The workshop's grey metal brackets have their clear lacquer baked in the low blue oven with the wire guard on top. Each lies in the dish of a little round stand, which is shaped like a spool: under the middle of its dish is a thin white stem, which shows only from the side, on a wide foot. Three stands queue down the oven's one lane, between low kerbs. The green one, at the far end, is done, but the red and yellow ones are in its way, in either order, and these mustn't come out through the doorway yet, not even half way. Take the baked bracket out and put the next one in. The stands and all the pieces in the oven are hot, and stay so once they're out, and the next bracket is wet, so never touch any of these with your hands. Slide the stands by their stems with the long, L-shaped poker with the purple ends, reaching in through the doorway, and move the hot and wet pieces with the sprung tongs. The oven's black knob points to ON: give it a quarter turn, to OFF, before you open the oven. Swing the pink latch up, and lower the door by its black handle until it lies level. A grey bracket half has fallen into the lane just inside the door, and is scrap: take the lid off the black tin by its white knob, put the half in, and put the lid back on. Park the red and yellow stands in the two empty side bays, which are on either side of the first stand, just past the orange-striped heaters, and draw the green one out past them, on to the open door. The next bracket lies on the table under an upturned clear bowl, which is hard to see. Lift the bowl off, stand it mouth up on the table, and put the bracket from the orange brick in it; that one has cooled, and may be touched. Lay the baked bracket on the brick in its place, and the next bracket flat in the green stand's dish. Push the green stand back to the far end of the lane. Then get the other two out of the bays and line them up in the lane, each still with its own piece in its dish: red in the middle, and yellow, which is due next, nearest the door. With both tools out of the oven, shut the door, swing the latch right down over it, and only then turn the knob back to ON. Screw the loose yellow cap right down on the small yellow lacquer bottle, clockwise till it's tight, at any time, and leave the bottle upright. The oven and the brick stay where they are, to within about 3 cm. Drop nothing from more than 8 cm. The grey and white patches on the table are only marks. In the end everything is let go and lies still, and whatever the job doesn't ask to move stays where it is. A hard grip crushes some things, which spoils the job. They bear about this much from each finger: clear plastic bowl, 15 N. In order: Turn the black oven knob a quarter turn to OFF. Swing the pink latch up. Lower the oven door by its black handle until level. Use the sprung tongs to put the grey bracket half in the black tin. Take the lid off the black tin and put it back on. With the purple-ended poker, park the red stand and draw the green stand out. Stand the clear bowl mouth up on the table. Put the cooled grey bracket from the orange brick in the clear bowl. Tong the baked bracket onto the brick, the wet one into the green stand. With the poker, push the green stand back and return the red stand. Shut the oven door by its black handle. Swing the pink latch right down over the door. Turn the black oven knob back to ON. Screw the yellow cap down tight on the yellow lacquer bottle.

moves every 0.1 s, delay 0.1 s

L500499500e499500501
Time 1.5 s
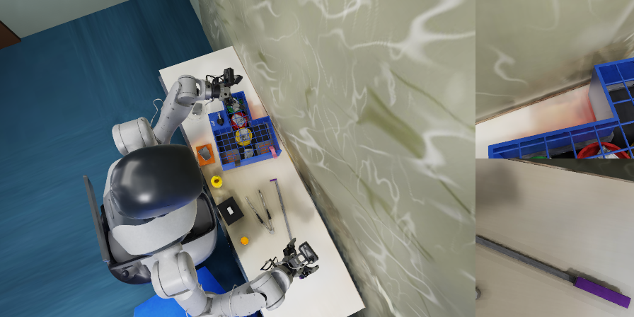C576 R571792230567559545558496419121e474805176 L515785392597525506506502400121e410815343

L501497500502501500500e498499505
L502495499504503500500e495498510
L504492498506504499500e493496516
L505491497508505500500e490494520
L505490495509506501500e488492525
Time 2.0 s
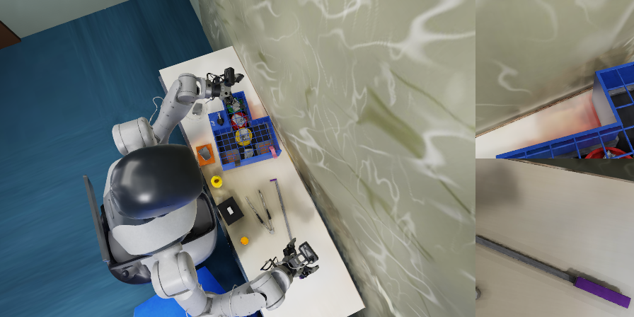C576 R571792230567559545558496419121e474805176 L517782392597523504502509400121e408814348

L506489494510507500500e486489529
L506490492512508501500e485486532
L506492489513510502500e484482535
L507492485513512502500e484477538
L506495484513512503500e484472539
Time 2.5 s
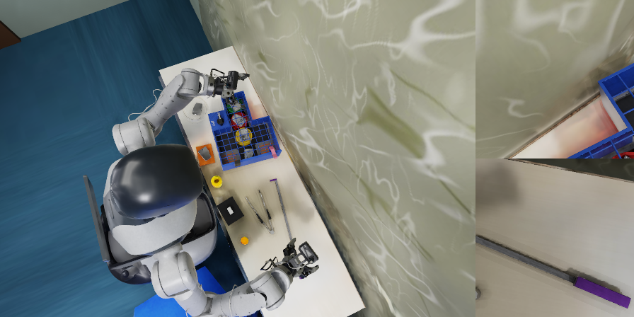C576 R571792230567559545558496419121e474805176 L520776387597524494487529405121e401806364

L505498482513513504500e484467540
L503503480513514506500e485462540
L501507479514514507500e487457538
L499511478513515508500e488452536
L496515478512515509500e491447534
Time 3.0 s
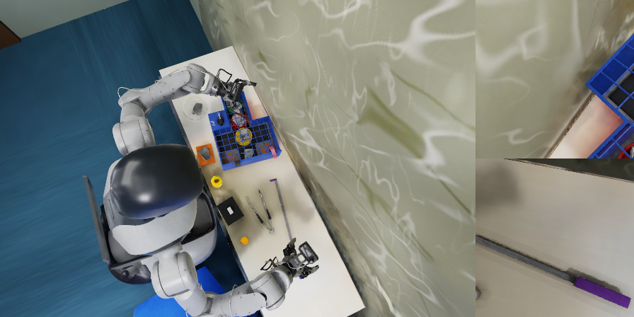C576 R571792230567559545558496419121e474805176 L521775377591534477462548421121e394787384

L493519481512515510500e494444530
L489522482511515512500e498440526
L486524486510514513500e501437521
L484525489510513514500e505435516
L481526492509512515500e508435510
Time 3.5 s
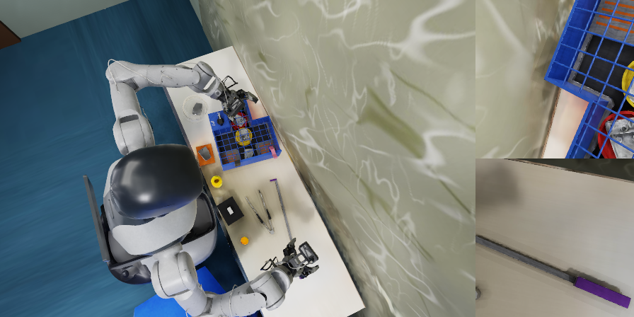C576 R571792230567559545558496419121e474805176 L517784367574556462434551445121e392757397

L478525496508511516500e511435505
L476525500508509516500e515438499
L475521503508507516500e516439494
L475517507508506515500e519441489
L476513509507506515500e521444484
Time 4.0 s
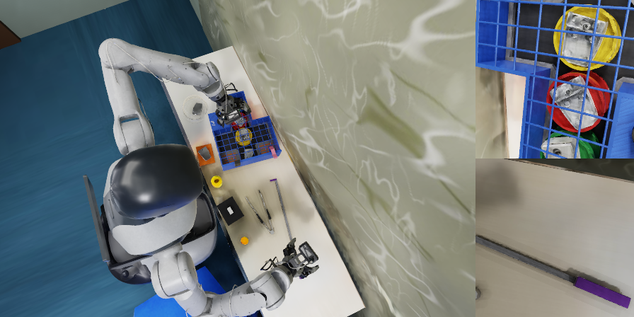C576 R571792230567559545558496419121e474805176 L505795365549578460414536465121e399725397

L474513511507504515500e523448481
L477509512507502514500e524452477
L478507513507502513500e525458475
L480504513507501512500e525463474
L482501513506500512500e524468473
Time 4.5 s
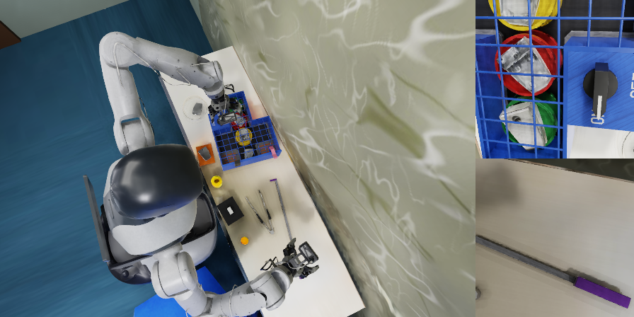C576 R571792230567559545558496419121e474805176 L493800369525591467405517474121e410700387

L485499512505500510500e523472473
L487498512506500508500e521477474
L488497511506499508500e518481475
L491496508504499507500e516485478
L493497507503499505500e514488481
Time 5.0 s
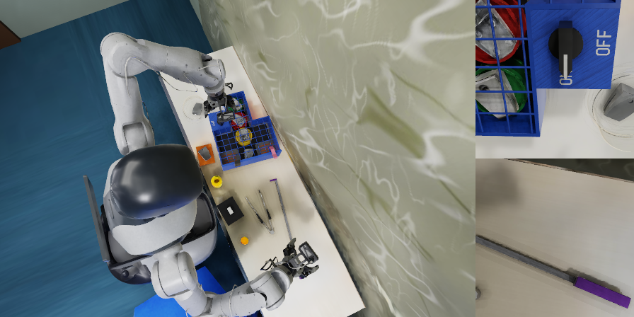C576 R571792230567559545558496419121e474805176 L486799374510596475403504474121e420688374

L494498506503499504500e511491484
L496498505503500503500e508494488
L498498503e504497493
L499499502e502499497
hold
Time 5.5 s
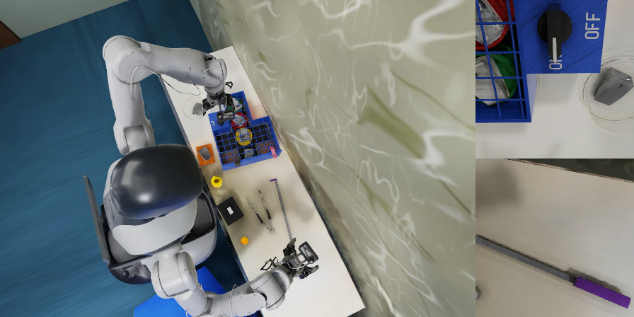C576 R571792230567559545558496419121e474805176 L484797376506598479403500474121e425684367

hold
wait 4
R498501508501497500493 L501508499503499501493
R496503515502495499493 L501516498507499502493
R492506533505489498486e494496492 L500530493512501504486
R487510547508484498486e494497492 L500541491515501505486e550502469
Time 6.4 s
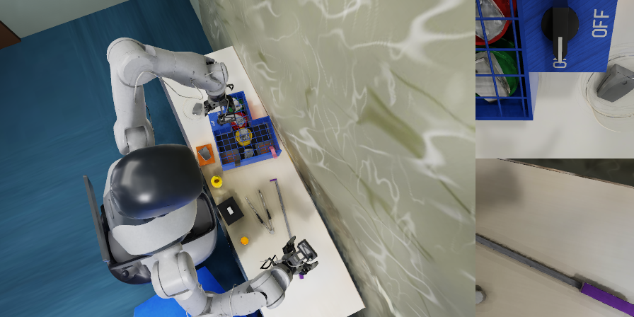C576 R570792235565556551563497422113e474806176 L486802376505599488404502472113e430684364

R484515552507481498486 L496535491510501505486e541506479
R484515556508480498486 L494526495504501504486
R484514559510480498486 L498518498501500502486
R484512559510480498486 L498514498500500501486
R484512559509480498486 L500507499500500500486
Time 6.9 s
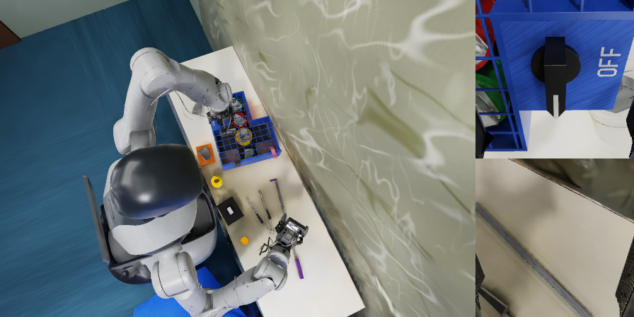C576 R562798264545543578586502449087e474807179 L485816374500600500404500473087e445686358

R485511559510481497486 L500502499500500500486
R485511559510481497486 L501500500500500500486
R484511559509480498486 L500500500500500500486
R485510559509480498486 L500500500500500500486
R486509558510481498486 L500500499500500500486
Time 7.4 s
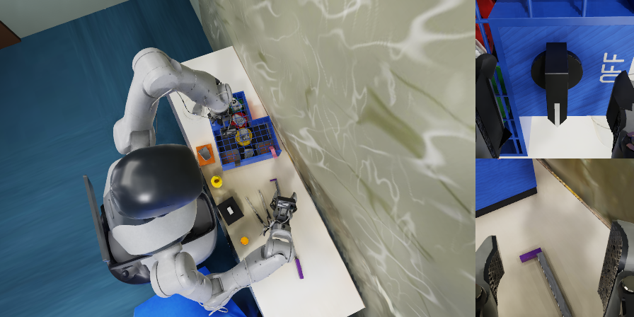C576 R554804294515526595599502484062e481811193 L485817374500600500404500474062e446687358

R488507550508484498486e524495527 L500500499500500500486
R490506542507487499486e524491520 L500500499500500500486
R494505526503491498491 L500500500500500500486
R497504517501495499500 L500500500500500500486
R498499509502497500500 L500500499500500500486
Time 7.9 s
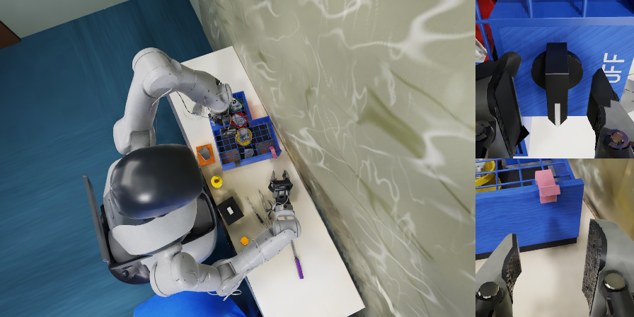C576 R549808314492515599600499508041e490809205 L485817374500600500404500474036e446687358

R499499504e506496497 L500500499500500500486
R500500501e505496494 L500500500500500500486
R501502499 L500500500500500500486
R501501499 L500501500500500500489
L500500500500499500494
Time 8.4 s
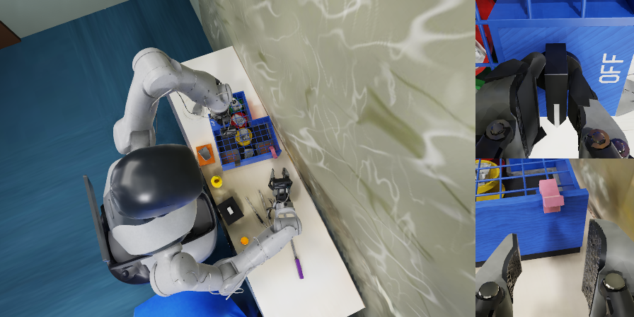C576 R548808316490514599599499510041e492808205 L485817374500600500404500474013e446687358

L500500500500499500495
L500500500500494500495
L500500500500489500490
L500500500500477500490
L500500500500466500490
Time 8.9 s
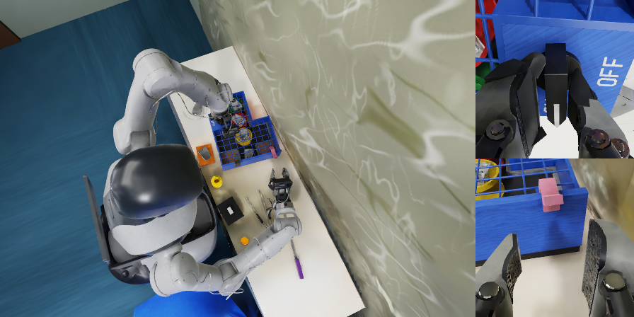C576 R548808315490514599600500510041e492808205 L485817374500600500411500454013e447686356

L500500500500462500490
L500500500500460500490
L500500500500460500490
L500500500500460500490
L500500500500461500490
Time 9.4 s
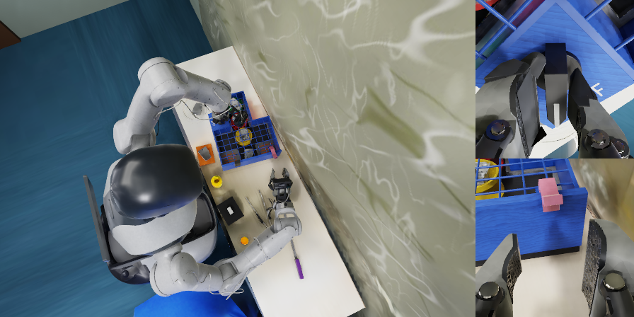C576 R548808315490514599600500510041e492808205 L485817374500600500460500409013e451686350

L500501500500461500490
L500500500500466500490
L500500500500472500490
L500500500500482500490
L500500499500489500490
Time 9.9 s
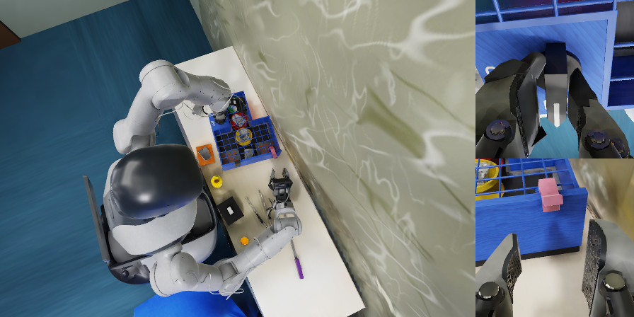C576 R548808315490514599600500510041e492808205 L485817374500600500520500402013e452686348

L500500500500495500528
L500500500500499499528
L500501499500500499522
L499500499500500500505
hold
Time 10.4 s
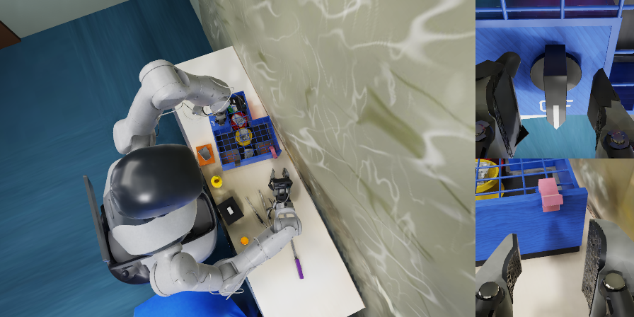C576 R548808315490514599600500510041e492808205 L485817374501600501526500404040e451686348

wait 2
L500493500
L500486500
L500470500502500491520
L499457499504499484520
L497463499504499486512
